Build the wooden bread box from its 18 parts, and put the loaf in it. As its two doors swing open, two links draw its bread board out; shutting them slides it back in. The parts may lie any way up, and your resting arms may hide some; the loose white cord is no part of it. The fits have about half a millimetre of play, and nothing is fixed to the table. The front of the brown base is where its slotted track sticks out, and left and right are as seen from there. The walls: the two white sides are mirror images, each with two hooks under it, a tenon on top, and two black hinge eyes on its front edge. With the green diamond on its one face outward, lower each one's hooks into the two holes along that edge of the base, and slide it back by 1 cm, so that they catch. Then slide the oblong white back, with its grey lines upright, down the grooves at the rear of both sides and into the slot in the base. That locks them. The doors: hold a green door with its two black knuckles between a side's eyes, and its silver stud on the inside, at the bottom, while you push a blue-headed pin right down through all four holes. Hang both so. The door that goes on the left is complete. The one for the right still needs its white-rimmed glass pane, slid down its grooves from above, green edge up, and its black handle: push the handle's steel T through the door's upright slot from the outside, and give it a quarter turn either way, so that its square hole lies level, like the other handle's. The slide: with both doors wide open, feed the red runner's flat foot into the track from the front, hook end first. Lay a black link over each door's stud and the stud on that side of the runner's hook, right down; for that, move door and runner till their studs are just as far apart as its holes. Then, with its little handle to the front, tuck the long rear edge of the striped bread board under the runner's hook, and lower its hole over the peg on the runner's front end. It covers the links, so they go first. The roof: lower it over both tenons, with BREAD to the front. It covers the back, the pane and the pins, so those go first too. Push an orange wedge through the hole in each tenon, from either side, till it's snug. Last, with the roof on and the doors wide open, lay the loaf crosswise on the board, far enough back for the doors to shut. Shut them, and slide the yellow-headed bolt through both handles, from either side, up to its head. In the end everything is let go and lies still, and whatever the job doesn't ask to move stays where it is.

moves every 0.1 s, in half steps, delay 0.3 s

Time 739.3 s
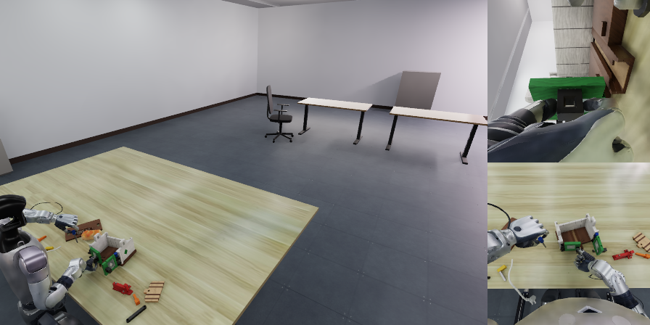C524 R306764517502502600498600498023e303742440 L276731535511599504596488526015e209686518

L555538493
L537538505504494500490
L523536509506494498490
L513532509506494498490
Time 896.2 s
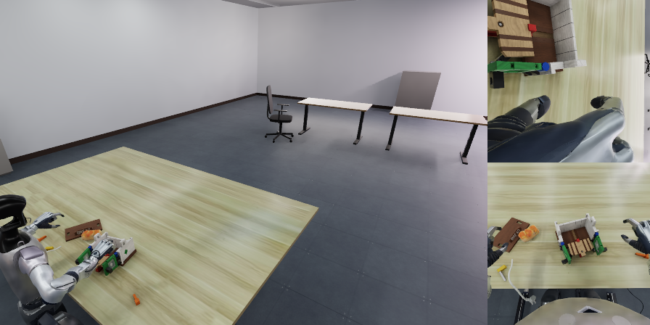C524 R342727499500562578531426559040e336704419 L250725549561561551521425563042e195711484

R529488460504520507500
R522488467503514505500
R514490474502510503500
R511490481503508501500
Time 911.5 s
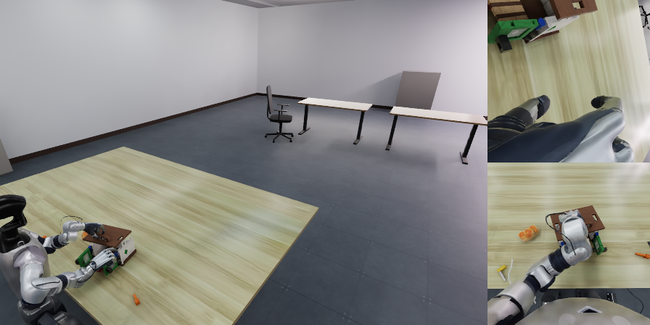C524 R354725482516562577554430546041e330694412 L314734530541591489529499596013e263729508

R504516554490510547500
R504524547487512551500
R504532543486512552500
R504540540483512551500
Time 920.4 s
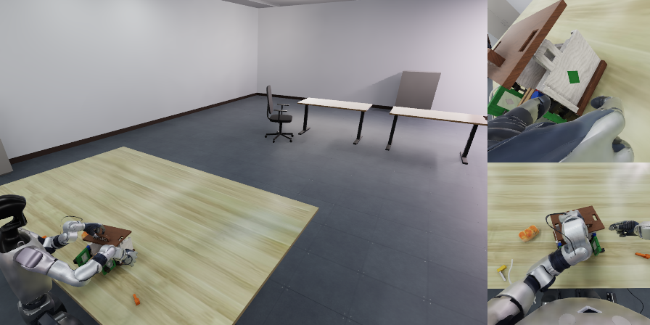C524 R354749513442544569578555530040e341715445 L314735530540591489529499596013e263729508

R544444443506500446500
R540446448506498446500
R538444452508498445500
R533446455508498445500
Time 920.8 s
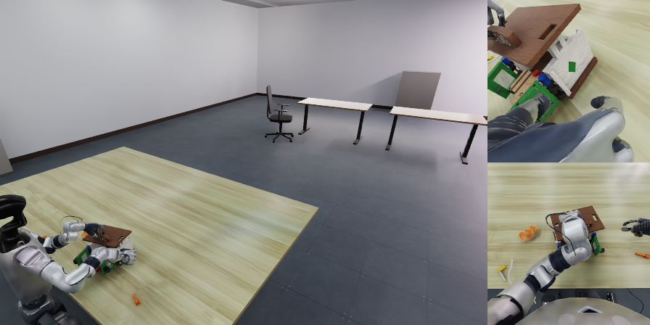C524 R359741503451555568587534536040e341709433 L314735530540591489529499596013e263729508

R528448458509498444500
R525448465511496443500
R520448468510496441500
R516450473512494440500
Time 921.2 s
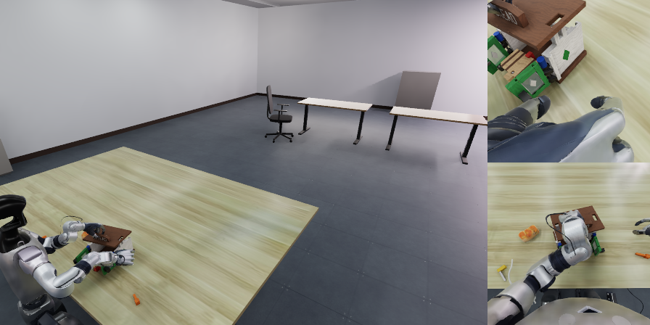C524 R361736495463563568591510540040e338703423 L314735530540591489529499596013e263729508

R510454475509494440500
R507458477509494440500
R501466476507494441500
R495472477507494441500
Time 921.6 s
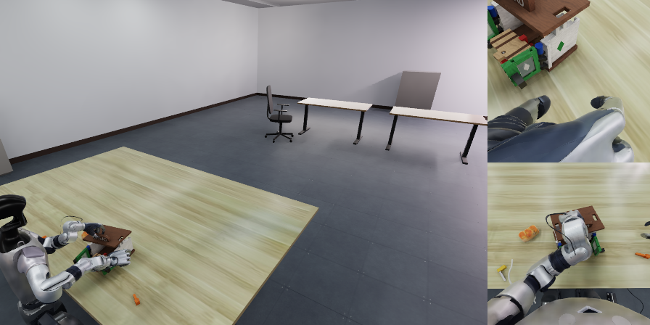C524 R361731489478567571589484544040e333700415 L314735530540591489529499596013e263729508

R490478478506494442500
R488484481503494446500
R488490484503496453500
R489496486501496461500
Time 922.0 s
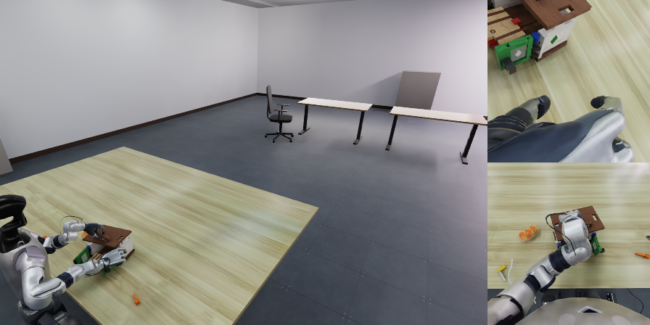C524 R360728486492567574580460545040e329701411 L314735530540591489529499596013e263729508

R494500487498500475500
R496502486497500476500
R494502487498500475500
R492504484499500472500
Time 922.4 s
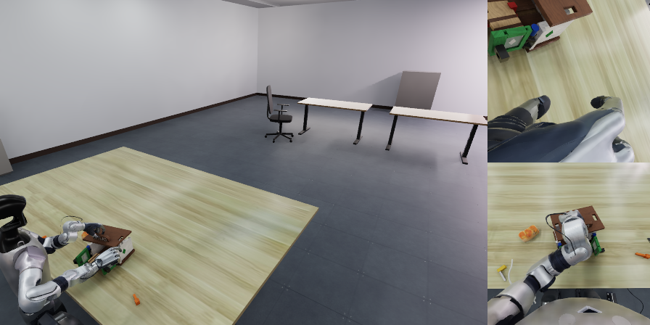C524 R357726484504565576567441546040e326702408 L314735530540591489529499596013e263729508

R490504485498498471500
R496504486496500479500
R500504488496500486500
R504504491497502492500
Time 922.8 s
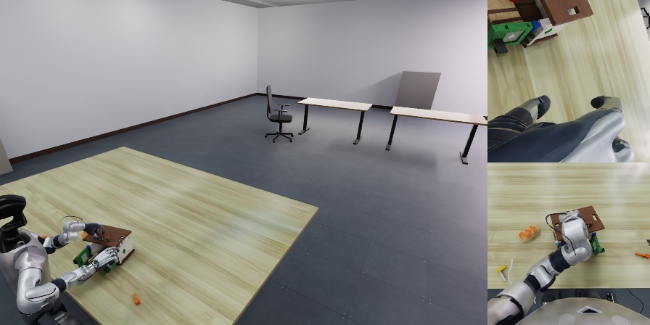C524 R354725483511562578558432545040e325702408 L314735530540591489529499596013e263729508

R504504491496502493500
R506504491496502493500
R506504491496502493500
R506500494497502495500
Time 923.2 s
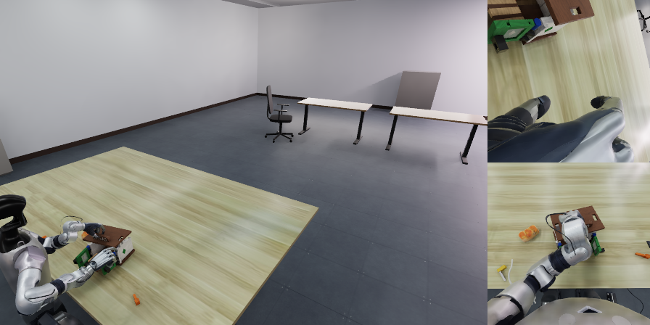C524 R354725483513561578555430545040e324702407 L314735530540591489529499596013e263729508

R504502495
R503500498
hold
hold
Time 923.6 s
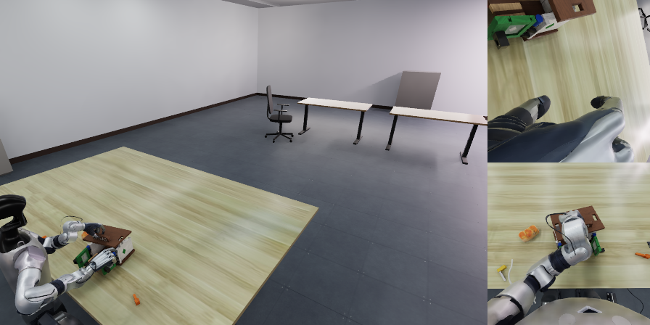C524 R354726482515562577555430546040e324701407 L314735530540591489529499596013e263729508

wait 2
L492498503
L486500504503500498490
L483498504e485512495
L485498502502504496490e485516488
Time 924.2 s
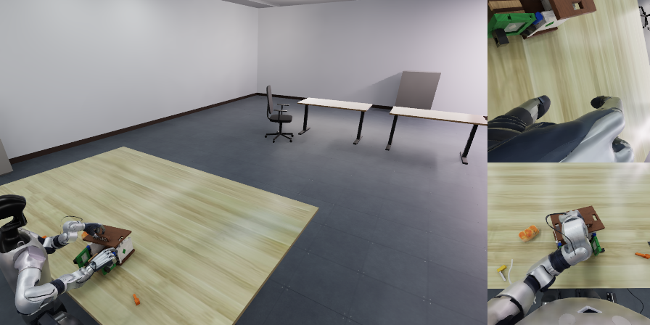C524 R354725482515562577554430546040e324701407 L314735530540591489529499596013e263729508

L489496502
L495492503
L500494500
hold
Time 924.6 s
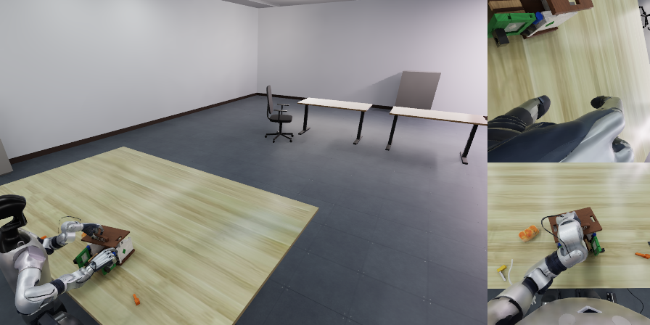C524 R354725482515562577554430546040e324701407 L311735531541591489529498596013e260731507

hold
hold
hold
hold
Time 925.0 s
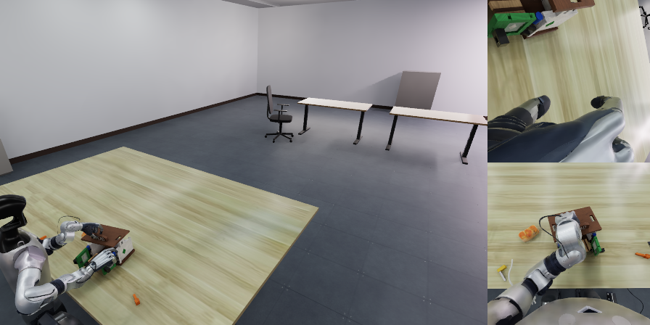C524 R354726482515562577554430546040e324701407 L311735531541591490530497595013e260731507

hold
L502504503
L503506505
L503510505
L504516502496500500490
L506520498494502502490
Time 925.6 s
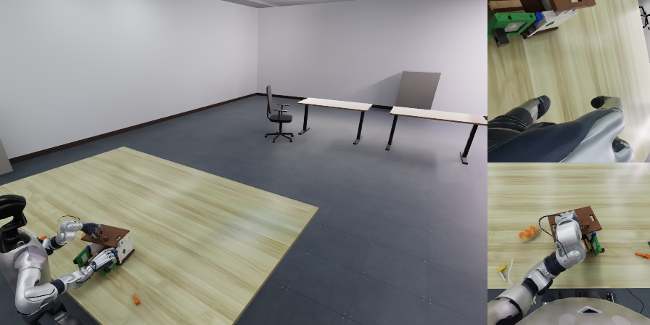C524 R354726482515562577554430546040e324701407 L311734532542590492529495595013e260731507

L506524494490502504490
L508524490488506503490
L509526487487506501490
L507526486487508501490
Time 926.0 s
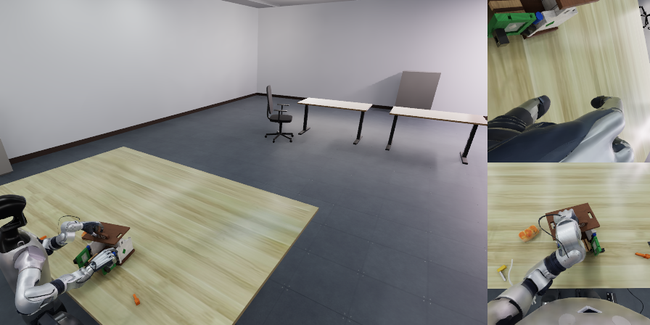C524 R354726482515562577554430546040e324701407 L311734534543590497526491596013e259732507

L508532483483508504490
L509534480482510505490
L508536479481510503490
L510534475479512504490
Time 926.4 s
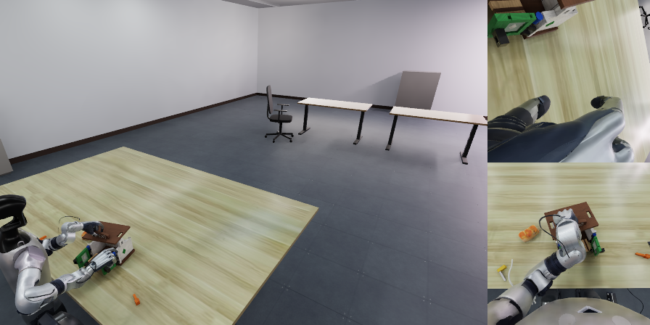C524 R354726482515562577554430546040e324701407 L310735535543590500524488596013e259732506

L510532475478512502490e495498508
L513528475478512502490e496496509
L512530474476514503490
L514534470473514503490
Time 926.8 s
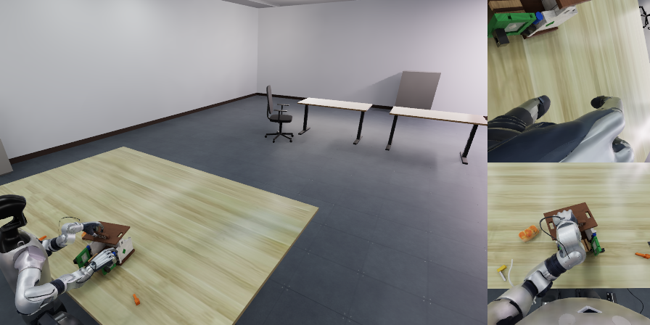C524 R354726482515562577554430546040e324701407 L310736535543590502524487596013e259732506

L512534471473514503490
L512532471473514503490
L513532473472514504490
L512532474472514504490
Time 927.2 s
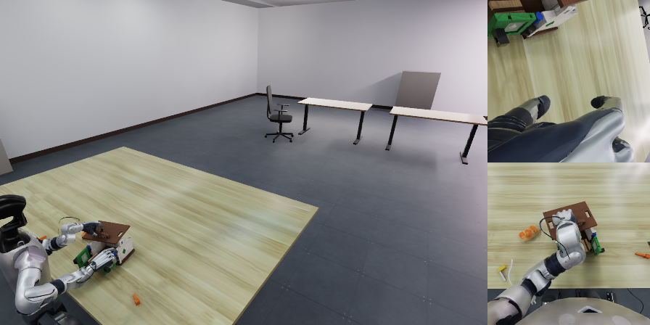C524 R354726482515562577554430546040e324701407 L310735536543590504523485596013e259732507

L509526477476512503490
L509520480481510503490
L506516484485508502490
L505514485488506503490
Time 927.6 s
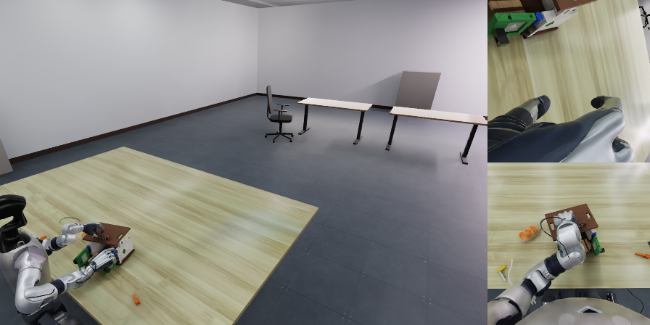C524 R354726482515562577554430546040e324701407 L311737535543590498525490596013e259732507

L504512488490506504490
L501510490492504503490
L500510493495502503490
L500506496
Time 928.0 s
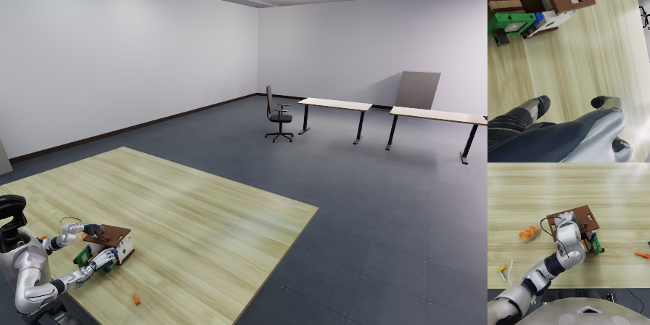C524 R354726482515562577554430546040e324701407 L311738534543590494527494596013e259732507

L500506496
L499506498
L499504498
hold
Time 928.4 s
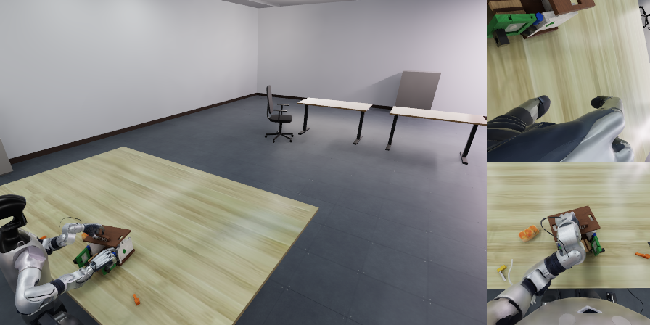C524 R354726482515562577554430546040e324701407 L312738533543590492528495596013e259732507

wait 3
L500494500
L500484500
L500476500
L500466504501498494490
L502468503503498493490
